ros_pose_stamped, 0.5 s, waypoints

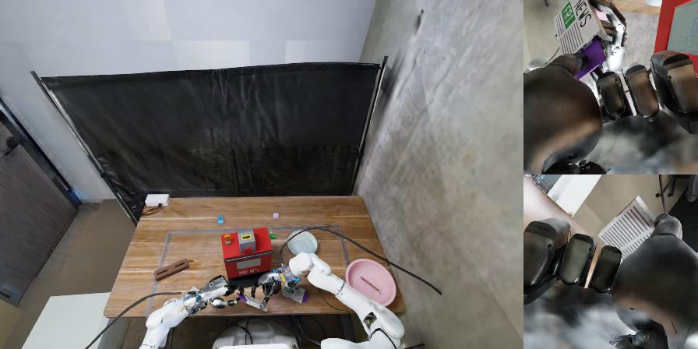R 294 -29 177, -75 49 -44, -64 -39 66, 64, tips -3 -121 247, -4 -201 248, 13 -140 144, 30 -147 140, 45 -146 122. L 303 46 230, -13 -88 -45, 79 -37 48, 2, tips -33 152 232, -35 162 231, -17 145 148, 0 151 137, 18 158 128. Camera -85 -9 1340, 71 -4 -71, -5 -100 1
right_pose: {position: {x: 0.2938, y: -0.0292, z: 0.1768}, orientation: {x: 0.649, y: -0.547, z: -0.525, w: 0.064}}
right_gripper: {position: 0.0641}
right_thumb: {thumb_x: -0.0032, thumb_y: -0.1213, thumb_z: 0.2470}
right_index: {index_x: -0.0040, index_y: -0.2009, index_z: 0.2478}
right_middle: {middle_x: 0.0128, middle_y: -0.1397, middle_z: 0.1441}
right_ring: {ring_x: 0.0296, ring_y: -0.1470, ring_z: 0.1396}
right_little: {little_x: 0.0451, little_y: -0.1461, little_z: 0.1223}
left_pose: {position: {x: 0.3030, y: 0.0463, z: 0.2298}, orientation: {x: 0.777, y: 0.352, z: -0.282, w: 0.440}}
left_gripper: {position: 0.0022}
left_thumb: {thumb_x: -0.0331, thumb_y: 0.1522, thumb_z: 0.2316}
left_index: {index_x: -0.0349, index_y: 0.1620, index_z: 0.2309}
left_middle: {middle_x: -0.0167, middle_y: 0.1448, middle_z: 0.1484}
left_ring: {ring_x: -0.0001, ring_y: 0.1512, ring_z: 0.1375}
left_little: {little_x: 0.0182, little_y: 0.1581, little_z: 0.1278}

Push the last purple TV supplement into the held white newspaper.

right_pose: {position: {x: 0.2940, y: -0.0292, z: 0.1768}, orientation: {x: 0.649, y: -0.546, z: -0.526, w: 0.063}}
right_gripper: {position: 0.0208}
right_thumb: {thumb_x: -0.0034, thumb_y: -0.1209, thumb_z: 0.2471}
right_index: {index_x: -0.0037, index_y: -0.2003, index_z: 0.2478}
left_pose: {position: {x: 0.3017, y: 0.0369, z: 0.2217}, orientation: {x: 0.776, y: 0.353, z: -0.282, w: 0.439}}
left_gripper: {position: 0.0000}
left_thumb: {thumb_x: -0.0334, thumb_y: 0.1516, thumb_z: 0.2320}
left_index: {index_x: -0.0351, index_y: 0.1625, index_z: 0.2312}
